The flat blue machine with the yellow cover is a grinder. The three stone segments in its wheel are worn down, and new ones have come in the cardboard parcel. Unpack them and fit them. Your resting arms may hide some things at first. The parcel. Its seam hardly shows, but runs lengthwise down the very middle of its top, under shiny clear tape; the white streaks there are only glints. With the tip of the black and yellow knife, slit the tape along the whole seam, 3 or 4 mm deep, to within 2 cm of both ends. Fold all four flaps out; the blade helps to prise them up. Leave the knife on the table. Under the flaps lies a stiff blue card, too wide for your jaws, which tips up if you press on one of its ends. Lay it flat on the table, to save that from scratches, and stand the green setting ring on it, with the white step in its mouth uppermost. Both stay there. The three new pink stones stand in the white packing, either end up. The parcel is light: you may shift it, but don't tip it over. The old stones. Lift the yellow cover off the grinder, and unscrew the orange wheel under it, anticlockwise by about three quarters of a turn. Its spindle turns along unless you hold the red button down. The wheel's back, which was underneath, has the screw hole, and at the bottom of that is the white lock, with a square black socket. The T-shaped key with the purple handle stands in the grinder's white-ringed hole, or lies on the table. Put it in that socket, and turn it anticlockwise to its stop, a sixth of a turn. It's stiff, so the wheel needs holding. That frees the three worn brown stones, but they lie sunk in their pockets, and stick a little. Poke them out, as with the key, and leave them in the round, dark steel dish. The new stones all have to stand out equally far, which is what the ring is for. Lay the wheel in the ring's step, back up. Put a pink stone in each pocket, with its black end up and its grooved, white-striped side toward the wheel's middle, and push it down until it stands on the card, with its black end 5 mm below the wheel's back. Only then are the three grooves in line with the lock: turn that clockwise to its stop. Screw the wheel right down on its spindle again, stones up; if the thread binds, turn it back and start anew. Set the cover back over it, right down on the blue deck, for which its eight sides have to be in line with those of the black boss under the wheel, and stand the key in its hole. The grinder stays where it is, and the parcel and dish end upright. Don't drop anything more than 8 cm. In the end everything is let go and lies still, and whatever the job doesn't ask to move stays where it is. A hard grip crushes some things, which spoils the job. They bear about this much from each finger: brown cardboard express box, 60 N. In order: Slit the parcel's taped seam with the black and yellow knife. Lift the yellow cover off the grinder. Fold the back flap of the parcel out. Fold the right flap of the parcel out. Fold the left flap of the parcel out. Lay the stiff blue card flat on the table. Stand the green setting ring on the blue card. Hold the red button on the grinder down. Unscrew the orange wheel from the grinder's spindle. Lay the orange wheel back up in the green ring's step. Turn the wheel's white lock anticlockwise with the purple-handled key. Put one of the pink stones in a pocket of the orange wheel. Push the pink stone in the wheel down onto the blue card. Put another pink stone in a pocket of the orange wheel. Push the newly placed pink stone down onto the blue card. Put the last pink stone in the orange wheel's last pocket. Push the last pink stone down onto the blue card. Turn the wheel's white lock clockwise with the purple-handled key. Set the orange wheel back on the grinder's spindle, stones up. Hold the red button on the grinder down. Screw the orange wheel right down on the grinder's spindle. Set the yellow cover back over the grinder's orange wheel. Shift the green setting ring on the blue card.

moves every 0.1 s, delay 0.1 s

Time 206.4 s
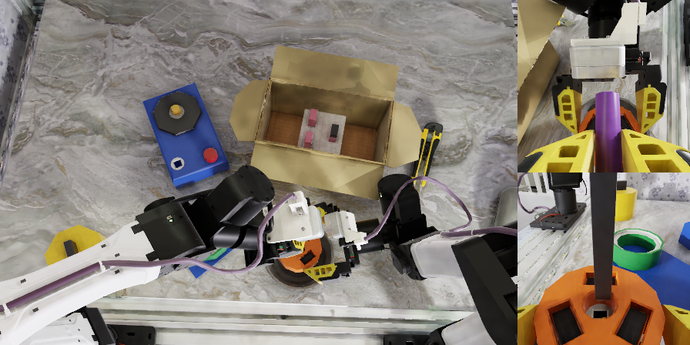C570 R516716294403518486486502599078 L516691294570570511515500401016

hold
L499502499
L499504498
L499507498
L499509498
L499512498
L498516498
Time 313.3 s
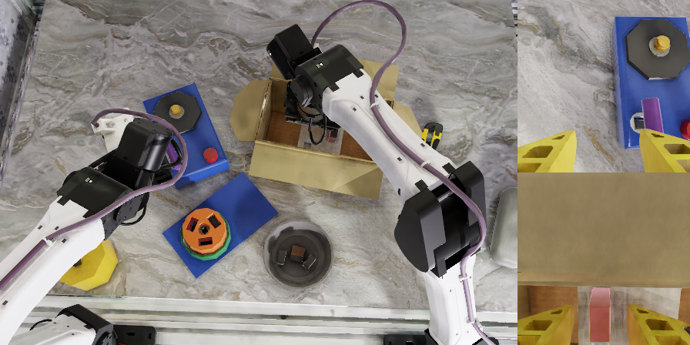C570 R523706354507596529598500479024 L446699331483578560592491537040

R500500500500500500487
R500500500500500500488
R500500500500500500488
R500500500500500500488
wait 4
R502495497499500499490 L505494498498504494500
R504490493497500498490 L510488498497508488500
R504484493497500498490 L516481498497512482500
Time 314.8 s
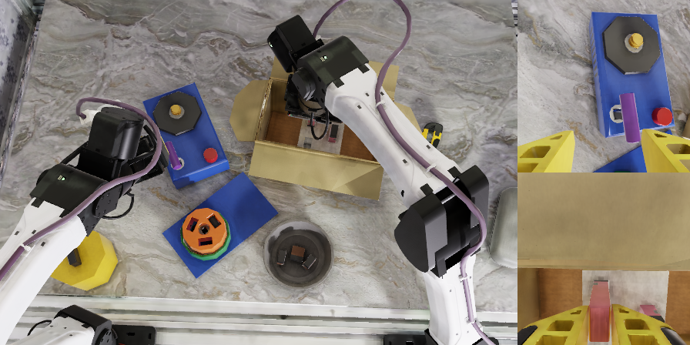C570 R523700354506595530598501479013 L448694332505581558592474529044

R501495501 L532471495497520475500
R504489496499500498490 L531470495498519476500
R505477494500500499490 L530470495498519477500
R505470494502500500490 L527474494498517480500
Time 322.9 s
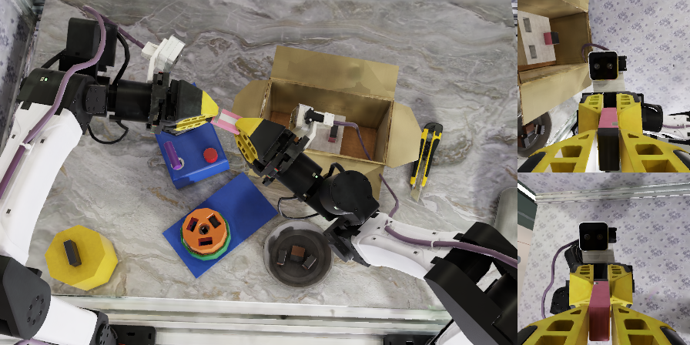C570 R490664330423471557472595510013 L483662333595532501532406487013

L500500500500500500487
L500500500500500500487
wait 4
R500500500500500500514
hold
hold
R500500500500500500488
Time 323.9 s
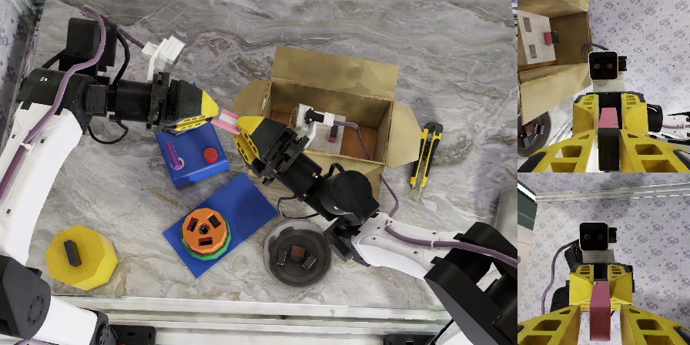C570 R490664330423471557472595510025 L483662333595532501532406487013

R500500500500500500487
R500500500500500500493
hold
hold
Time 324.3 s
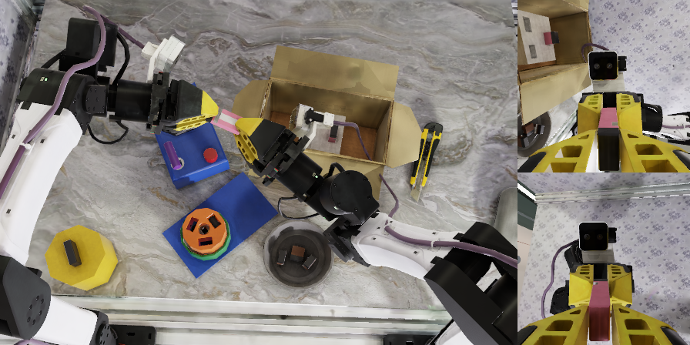C570 R490664330423471557472595510013 L483662333595532501532406487013

hold
R500500500500500500513
R500500500500500500513
R500498499500500500520
R501496499501500501513
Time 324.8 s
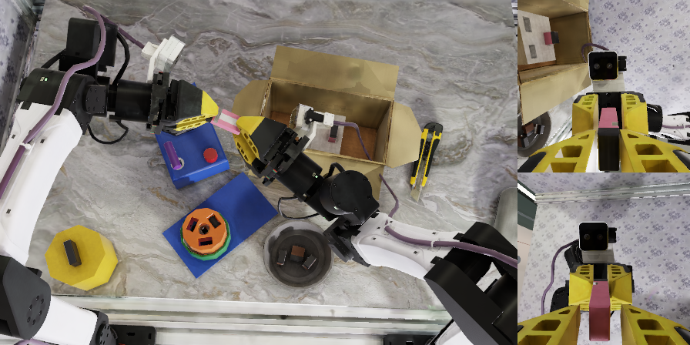C570 R490664330423471557472595510028 L483662333595532501532406487013

R510507494499500498507
R519519489496500495500
R524526485494499493500
R526523490493499487500
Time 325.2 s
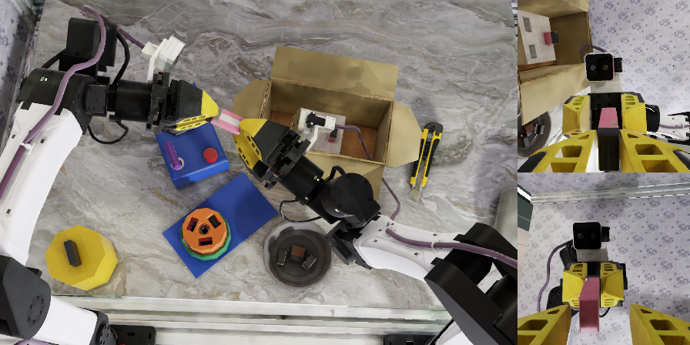C570 R491668329422475558474596507038 L483662333595532501532406487013

R524516497493498482500
R522513501493498477500 L497509492502500507490
R520519500492497473500 L493518485503500514490
R517527501490496470500 L490524481506499521490
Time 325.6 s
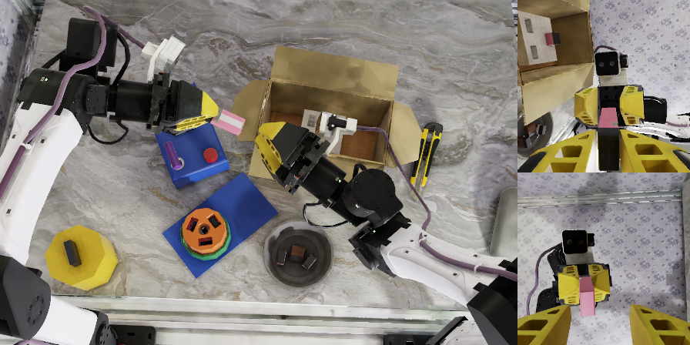C570 R499670329420489559487599502038 L483663333594534502534407486013

R517528501489495469500 L488524479509498524490
R517517502493495472500 L487525479510498526490
R516505502498495475500 L485527480510497526490
R516505501498495475500 L484529482509497527490
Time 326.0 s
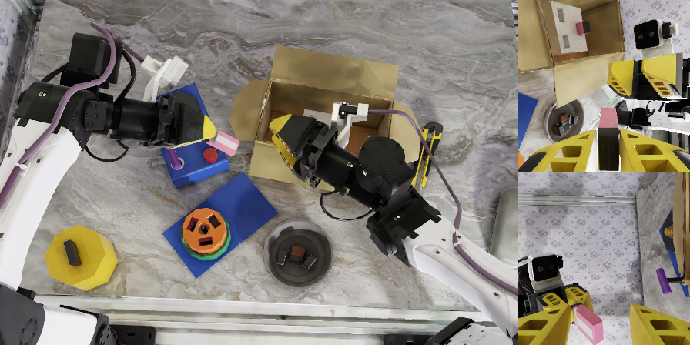C570 R504673332420514558513599493038 L481669327586551506551418476013

R518509500496495474500 L483530484509496527490
R520514499494496472496 L482529485509496528490
R522518498492496472500 L481528486510495528490
R522520498492496471500 L481527487510495528490
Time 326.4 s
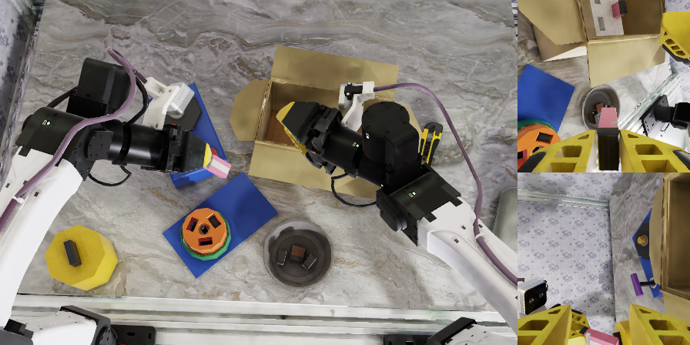C570 R508672335424533556534594491036 L478677320571569513569435469013

R523525500490497470500 L480527488511494528490
R524530501489498469500 L479526490511494528490
R527532501489499468500 L478526491512493527490
R530530501490499468500 L477524494513492527490
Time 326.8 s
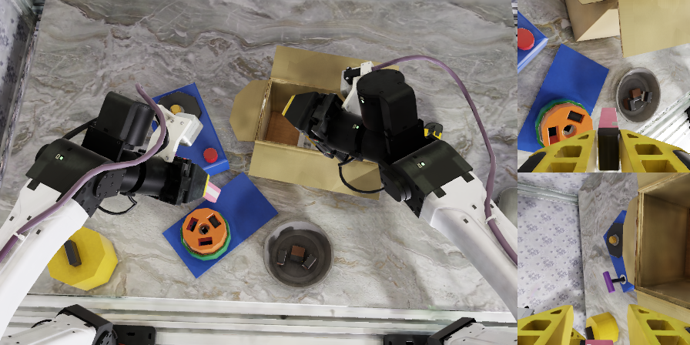C570 R511673337432553550556582488035 L475685312552583519582457462013

R531527501490500468500 L476523494513491527490
R532525501490500467500 L478520498514490526490
R533525500490500467500 L479518501516490525490
R534525499489500467495 L482518507514490518490
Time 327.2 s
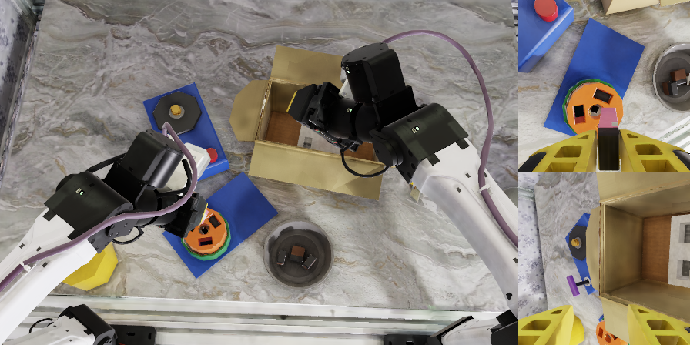C570 R516676341448572545575564483035 L472694305530592526589483458013

R535525497489499467495 L485518512513490512490
R535523496489499466500 L488514516511490506490
R536522494488499466500 L494510516510491503490
R536521493488499465500 L495508513508493502490
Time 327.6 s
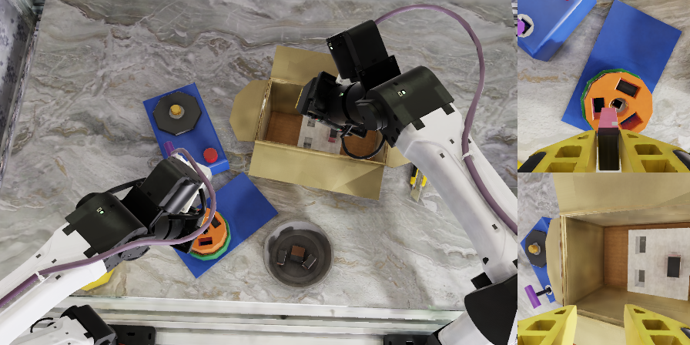C570 R522680344468586540588542479030 L468702304518593533591497459013

R537520491487499465500 L494510510506494502490
R531519496490498468500 L494506509505494502490
R526518501494498471500 L495501509505494501490
R520524501496499479500 L497495511506494501490
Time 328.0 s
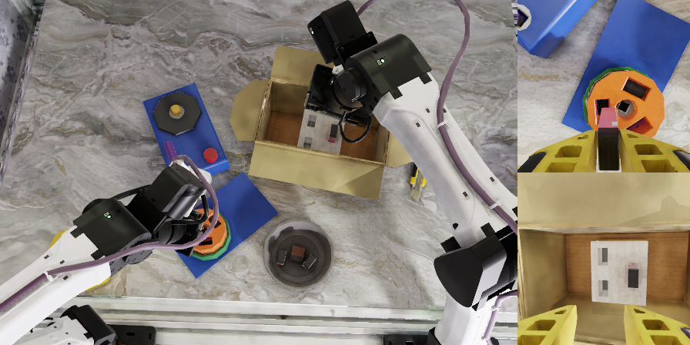C570 R528683348491594534596518477030 L467706304516593534592499460013

R516527499498499485500 L496495510505494501490
R513526497498499489500 L496496509505495501490
R511526496498499491500 L496496509505495501490
R508520496499499493500 L496496508504496501490
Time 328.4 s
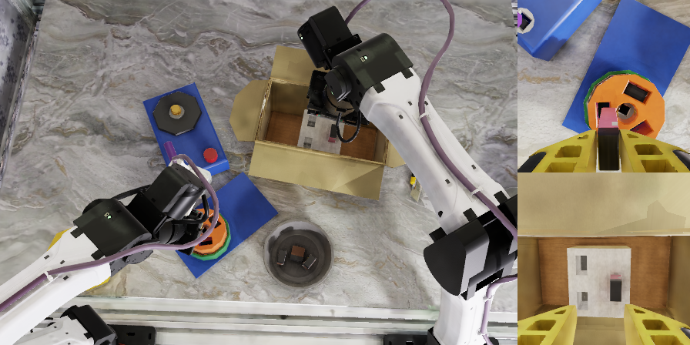C570 R530690348501595531597506478030 L467706305516592535592499461013

R508517495499499494500 L497497506503497501490
R508515494499499494500 L498498504
R508512494500500495500 L499498502
R508511493500500495500
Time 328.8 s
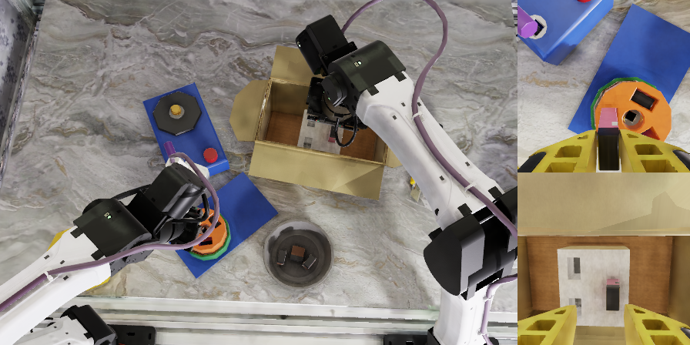C570 R531695348503595530597504478030 L467705306514591539593501464013

R508510492499500495500
R508507492500499495500
R508503493500499496500
R508502493500500496500
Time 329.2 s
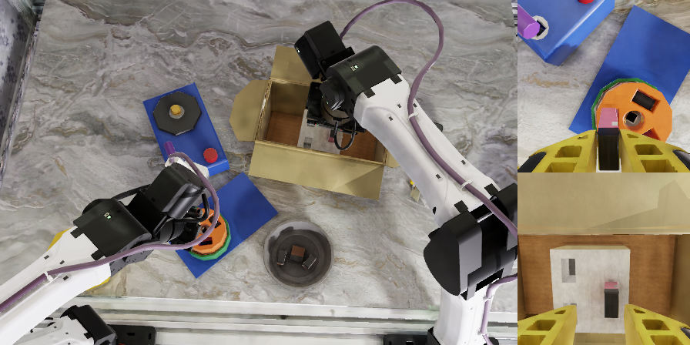C570 R531698348503596529597503478030 L467705307513591539593502464013

R507499493501499496500
R508499493501499496500
R508499493500500496500
R508498492500500496500
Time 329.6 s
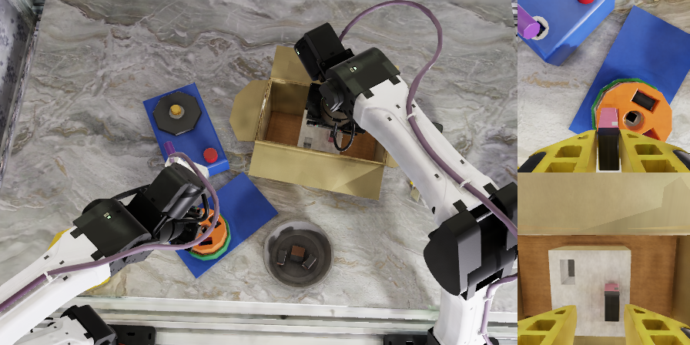C570 R531699348504596529597503478030 L467705307513591539593501464013

R507496493501500496500
R506496494500499497500
R504496496
R503499497
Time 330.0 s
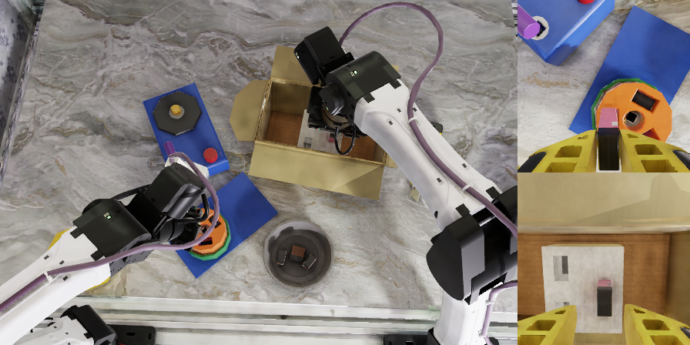C570 R532698347506595530598501478030 L467705307513591539593501464013

R502501498
R502501498
R502501498
R501501498
R501501498
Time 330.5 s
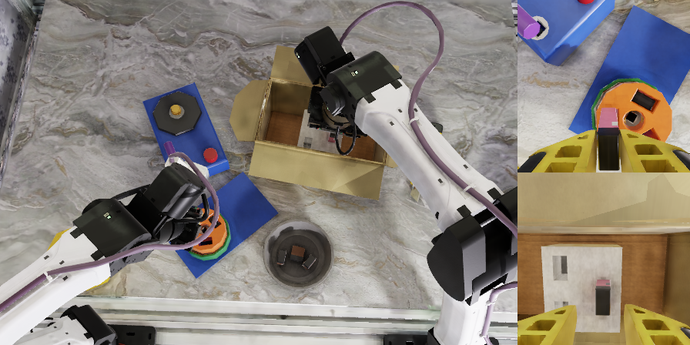C570 R532698347506595530598500479030 L467705307513591539593501464013

hold
hold
hold
hold
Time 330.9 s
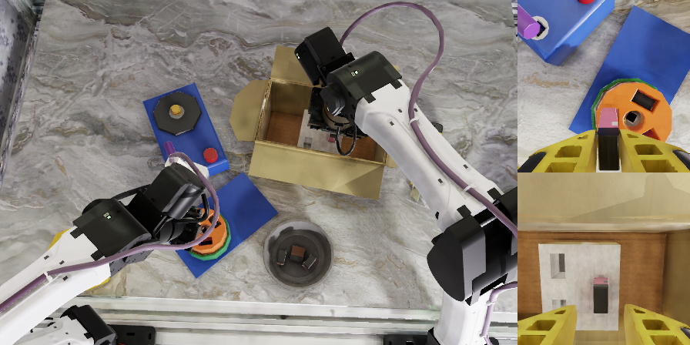C570 R533698346507595529598500479030 L467705307514591539593501464013

L499502498496500501490
L498504496492500503490
L498506494491501504490
L499510495490501505490
L499513496489501506490
L500511498490501505490
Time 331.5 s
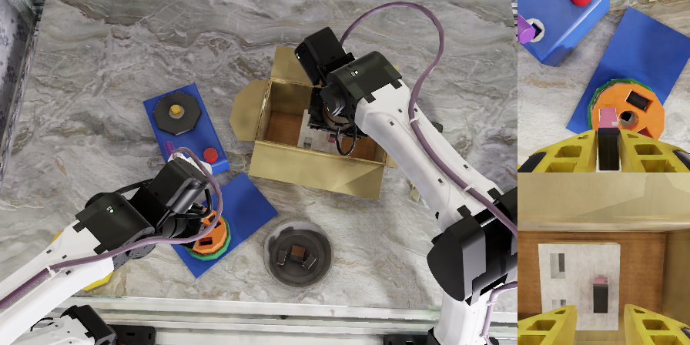C570 R533698346507595529598500479030 L468704307513592536593501464013

L499509498492501504490
L496509496494501503490
L495509495494501503490
L495509495494501504490
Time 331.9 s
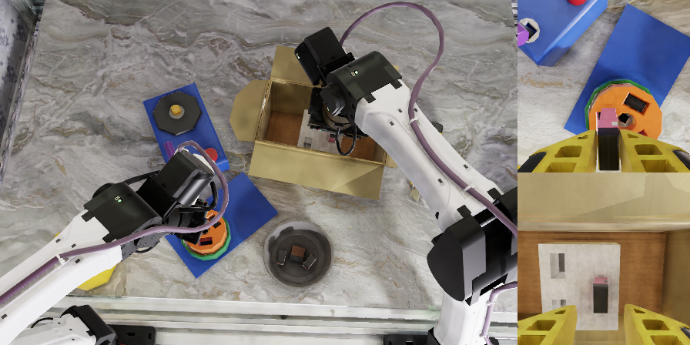C570 R533698346507595529598500479030 L469704308513594533593500464013

L496509495495501504490
L496509495495501504490
L496508495496501503490
L497505496497501502490
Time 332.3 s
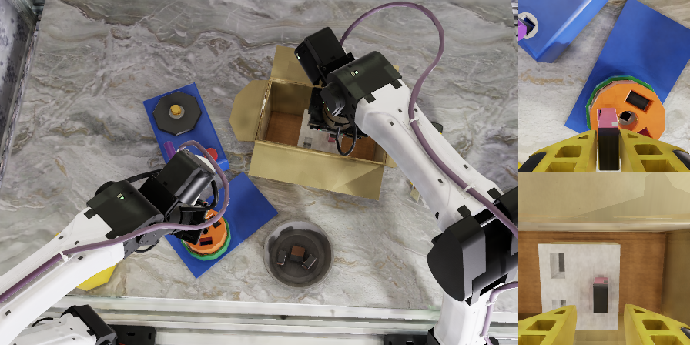C570 R533698346507595529598500479030 L468705307511595530593501463013

L498503498
L499503499
L499502499
hold
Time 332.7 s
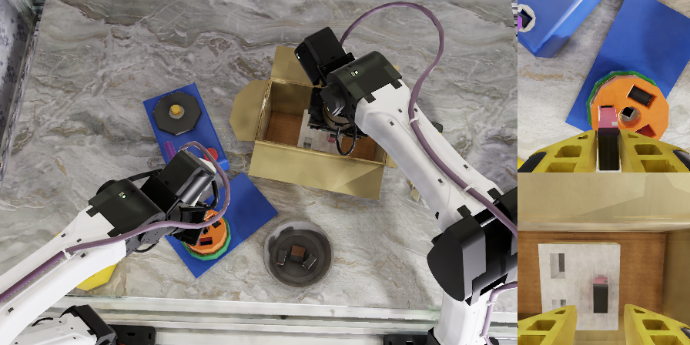C570 R533698346507595529598500479030 L468706306510595528593502463013

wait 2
L499503500
L497506500
L498506500
L498506499
L500504499
